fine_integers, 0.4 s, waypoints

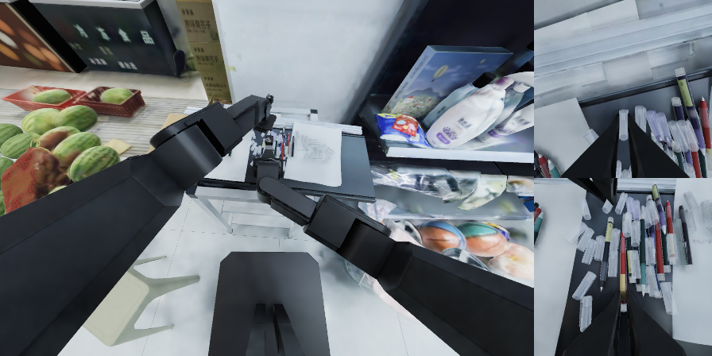R 566 21 5, 64 -1 -77, -4 -100 -1, 8. L 743 38 11, 29 -11 -95, -36 -93 0, 11. Base. Camera 219 26 531, 48 0 -88, 1 -100 1
56574,2053,549,-29552,602,-10632,802,74348,3826,1105,29989,-5542,4772,1106,0,0,0

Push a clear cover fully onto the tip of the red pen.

54369,2471,598,-29985,431,-9928,336,74101,3514,4704,29300,-3976,5239,587,-1,0,-5
